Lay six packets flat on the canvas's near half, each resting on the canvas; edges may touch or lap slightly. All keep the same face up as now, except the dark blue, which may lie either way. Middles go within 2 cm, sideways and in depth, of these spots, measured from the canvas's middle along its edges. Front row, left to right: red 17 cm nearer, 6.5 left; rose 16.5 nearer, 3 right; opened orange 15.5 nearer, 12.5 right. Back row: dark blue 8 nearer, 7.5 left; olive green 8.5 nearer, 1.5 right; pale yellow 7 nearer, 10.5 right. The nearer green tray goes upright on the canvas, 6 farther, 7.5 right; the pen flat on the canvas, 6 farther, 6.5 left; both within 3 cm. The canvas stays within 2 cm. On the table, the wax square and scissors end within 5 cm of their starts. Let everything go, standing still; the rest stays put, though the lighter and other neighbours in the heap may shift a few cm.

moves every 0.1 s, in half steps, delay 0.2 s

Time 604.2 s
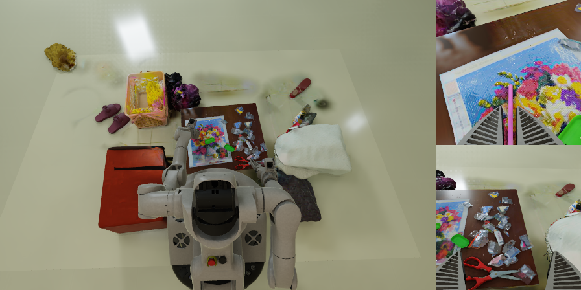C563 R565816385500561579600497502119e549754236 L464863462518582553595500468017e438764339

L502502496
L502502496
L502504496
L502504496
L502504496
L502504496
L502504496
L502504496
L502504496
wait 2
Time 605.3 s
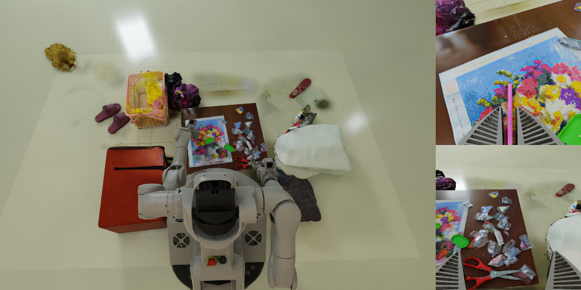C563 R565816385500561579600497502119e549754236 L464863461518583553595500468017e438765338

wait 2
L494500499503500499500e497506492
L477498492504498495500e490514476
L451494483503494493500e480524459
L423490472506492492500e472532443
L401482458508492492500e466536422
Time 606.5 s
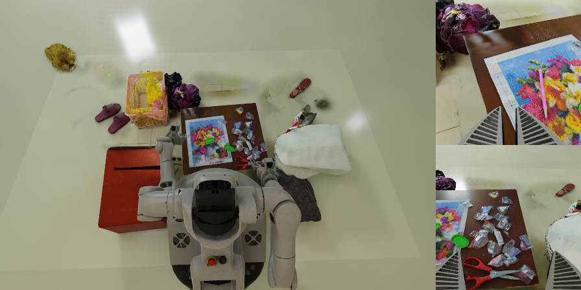C563 R565816385500561579600497502119e549754236 L438855449523576562596494472017e429774316

L419446429508502508500e470504418
L440456442506504507500e476500438
L464474463e484498461
L482488486e494498484
L493496497
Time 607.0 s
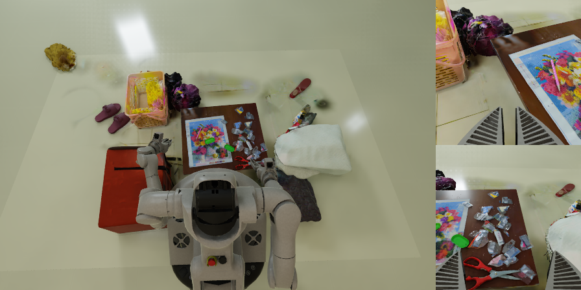C563 R565816385500561579600497502119e549754236 L418843433521572566596499470017e421776297

L494498499
L496498500
L496498500
L496496500
L497498501
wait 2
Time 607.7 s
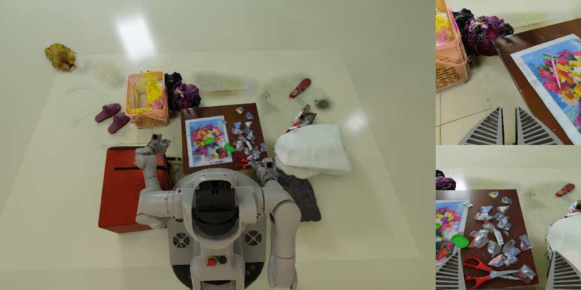C563 R565816385500561579600497502119e549755237 L417842432521572566595500470017e421776295

hold
R496504505e500504504
R485516515500494500500e503514514
R466534533501486503500e505530530
R448548552503480503500e507544549
R432556567503476503500e509554565
R421562577501470503500e511562581
R414566585502464501500e513564597
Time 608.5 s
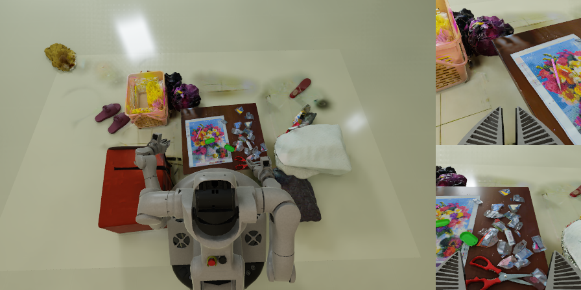C563 R555826393489561578599500514119e550761246 L417842432521572566595500470017e421776295

R410568590500462500500e515562608
R410570588499460497500e516556620
R417566587498458495500e517548629
R427562580495456491500e515538633
R443556573493458491500e516528635
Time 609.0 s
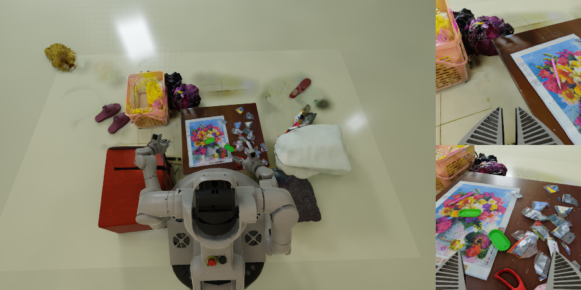C563 R533846411464564568588500547119e553774270 L417842432521572566595500470017e421776295

R459548565491462490500e516516631
R476542555490464487500e516506622
R491532546490468487500e513498612
R505524539490474487500e511492596
R511516531491478490500e509490580
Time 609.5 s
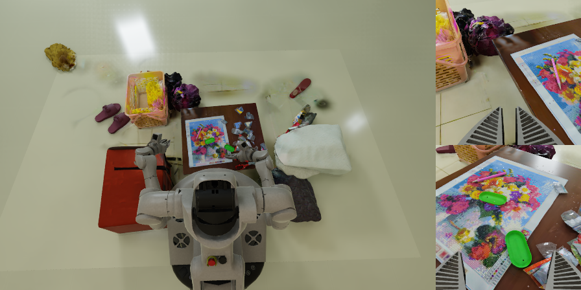C563 R523860422451574546568500573119e556779298 L417842432521572566596500470017e421776295

R512508523495484491500e507490560
R509502515498490495500e505494535
R503500508e502496516
hold
hold
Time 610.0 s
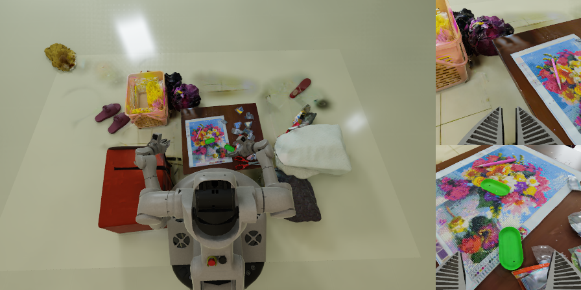C563 R525863426450578537560500580119e558777312 L417842432521572566596500470017e421776295

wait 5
R498504506500494500491
R497506512500486500491
R497504516500490500483
R494502515500498500483
R488504508499500502483
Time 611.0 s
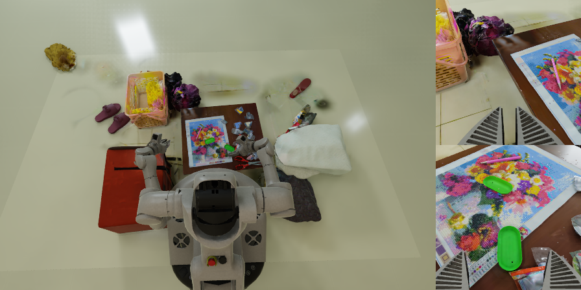C563 R525865428449579533554499584103e559776316 L417842432521572566596500470017e421776295

R488504508501500503483
R487508510502502501483
R483512508501502503483
R487512505499500502483e502498510
R491508505499500502488e506498507
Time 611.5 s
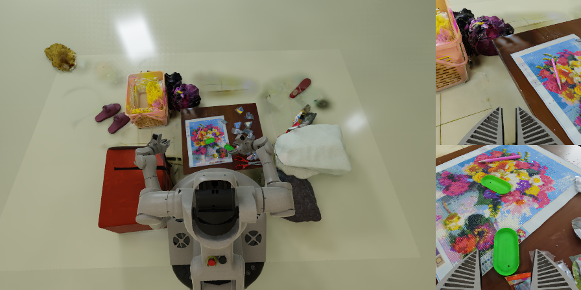C563 R523867429449579533554499584066e558775319 L417842432521572566596500470017e421776295

R501508507
R500508504
R497506503
R494502504502502501491
R494498504502502501491
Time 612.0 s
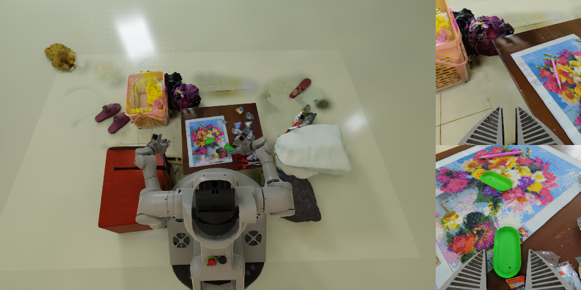C563 R523870429449579533554500584055e558775320 L417842432521572566596500470017e421776295

R493498501501500503483
R495502496499500502483
R497500497499502502484
R496500498499502502486
R497500497499502502491
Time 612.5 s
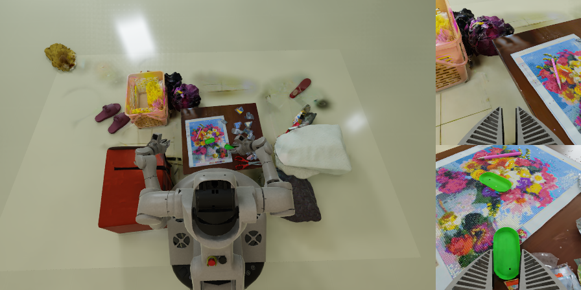C563 R523870430449579534554499584036e558775320 L417842432521572566596500470017e421776295

R497502497499502502491
R497492497499502502491
R497482497
R498474495
R502474496
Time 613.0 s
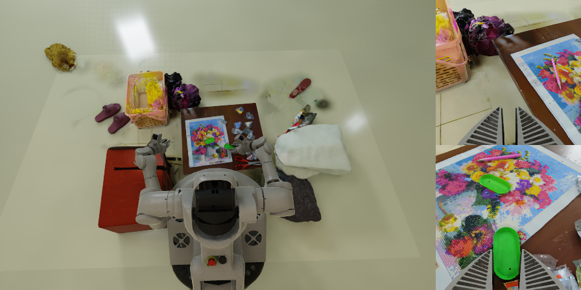C563 R522868430448579534554499584036e558775320 L417842432521572566596500470017e421776295

R505476498
R508488497
R508498497
R506504496
R506504496
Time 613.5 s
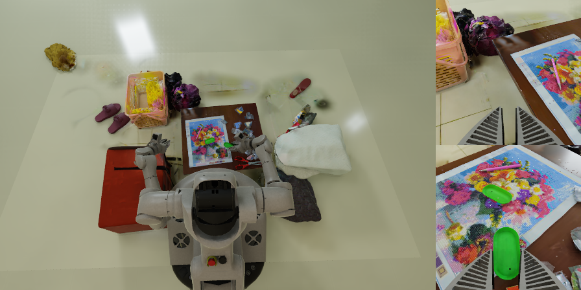C563 R521863430448578534554499584036e559775318 L417842432521572566596500470017e421776295

R506504496
R507502499
R507502499
R507502499
R505502498
R505502498
R505502498
R505502498
R505502498
R505502498
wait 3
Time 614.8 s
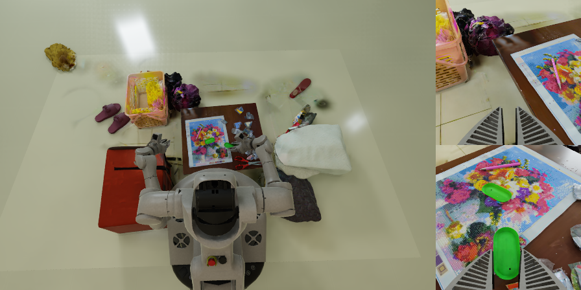C563 R522863430448579534554500584036e559775318 L417842432521572566596500470017e421776295

R497500507e498498506
R486498527501508503490e491496511
R472494555504516506490e478494521
R453490575507524509490e466490529
R445488589507530509490e456486536
R441488592504532510490e452482542
R442490590503534508490e447476547
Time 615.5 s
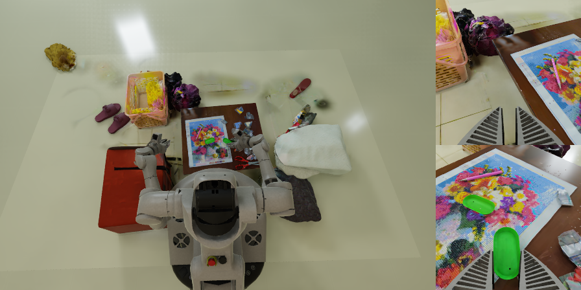C563 R518863441451576543565499576036e555774322 L417842432521572566596500470017e421776295

R443492582502536505490e444472546
R443496567498534504490e444470546
R446498551496530500490e446466545
R453498539493526497490e450464542
R459496526493522495490e455466535
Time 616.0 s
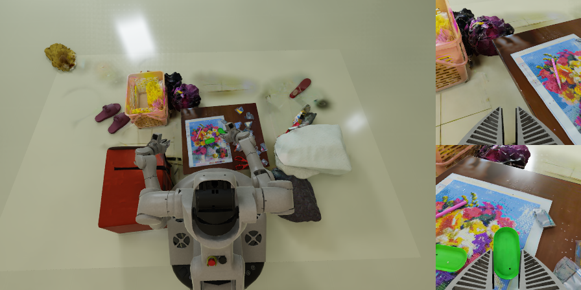C563 R507864460466575557587501550036e542768332 L417842432521572566596500470017e421776295

R465494516493518495490e462470527
R469494506495512496490e470476520
R478494506497506497490e481484514
R483494504e491492507
R491494505
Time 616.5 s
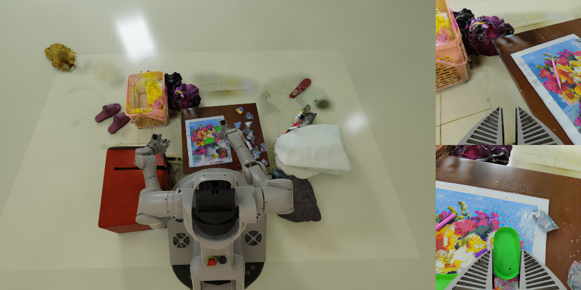C563 R502865463477579557593500537036e534762338 L417842432521572566596500470017e421776295

R492494503
R495494502
R495494502
R495496502
R496498500
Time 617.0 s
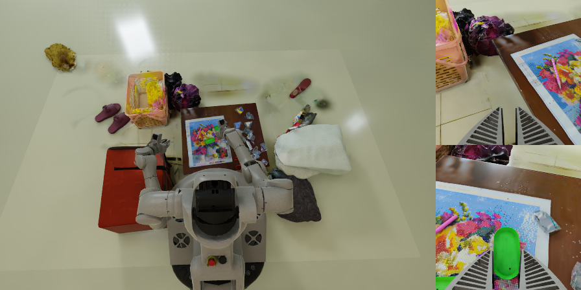C563 R501864464478579557593500537036e533761339 L417842432521572566596500470017e421776295

R496498500
R496500500
R496498500
R496498500
R495498502
R495498502
R495498502
R494494504
R494494504
R494494504
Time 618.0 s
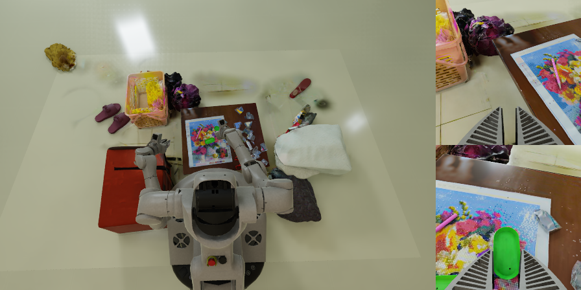C563 R501865463478579557593499537036e533761340 L417842432521572566596500470017e421776295

R494494504
R494494504
R495506502
R495514502
R497516501
R497512503
R497514503
R497510503
R497504503
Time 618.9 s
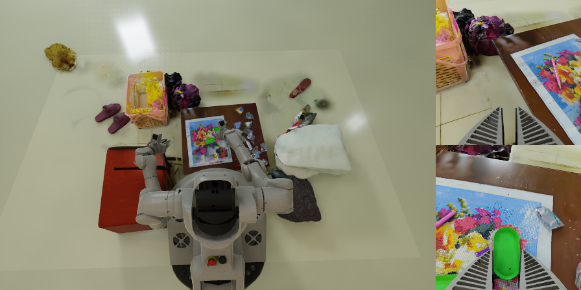C563 R501869463478579557593499537036e532760341 L417842432521572566596500470017e421776295

R497500503502500501514
R497500503502500501513
R497500501500500500510
hold
hold
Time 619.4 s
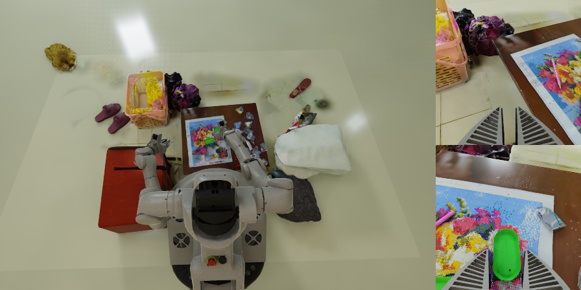C563 R500869464478579558593499537047e532759342 L417842432521572566596500470017e421776295

hold
R500490496
R502480494
R507478490500500500534
R509482484498500499534
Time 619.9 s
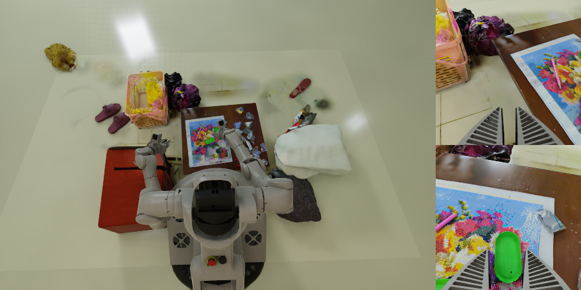C563 R500866464478578558593500537047e532760341 L417842432521572566596500470017e421776295

R507482483498500499518
R505494487e517516486
R504504491e514510493
R512506497
R507502499
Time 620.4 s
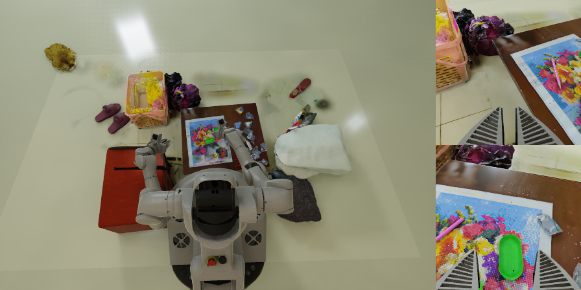C563 R500862462477579557593500537080e534763337 L417842432521572566596500470017e421776295

R503502497
R503504497
R503506497
R504506495
R503504497
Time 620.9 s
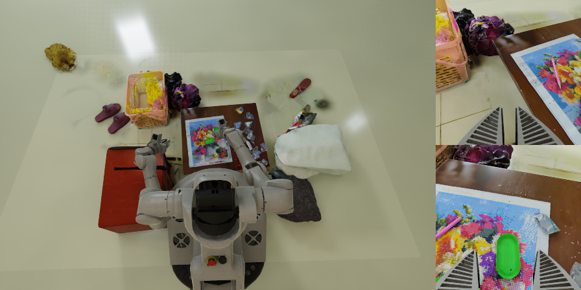C563 R500862462478579557593500537080e535764337 L417842432521572566596500470017e421776295

hold
R503504497
R503504497
R503504497
R501504498
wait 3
